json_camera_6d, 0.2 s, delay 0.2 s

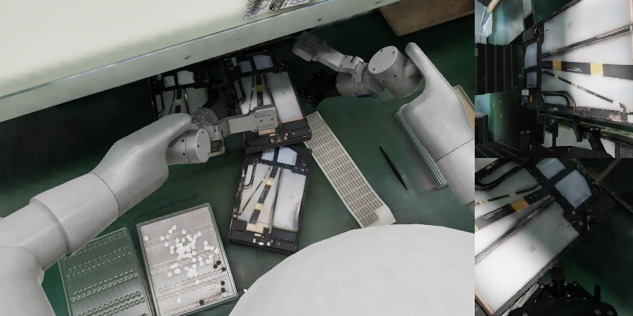R 153 -158 941, -53 -2 85, 42 -87 24, 0. L -25 -137 905, 28 -46 84, 19 88 42, 37. Camera 905, 0 -36 -93
{"right": {"position": [0.153, -0.158, 0.941], "rotation": [-0.739, -0.485, -0.467, 0.419, -0.874, 0.244], "gripper": 0.000}, "left": {"position": [-0.025, -0.137, 0.905], "rotation": [0.941, -0.043, -0.337, 0.192, 0.885, 0.425], "gripper": 0.037}}

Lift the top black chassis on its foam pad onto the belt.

{"right": {"position": [0.139, -0.216, 0.961], "rotation": [-0.721, -0.508, -0.471, 0.449, -0.860, 0.241], "gripper": 0.000}, "left": {"position": [-0.019, -0.180, 0.921], "rotation": [0.942, -0.140, -0.306, 0.269, 0.858, 0.437], "gripper": 0.038}}
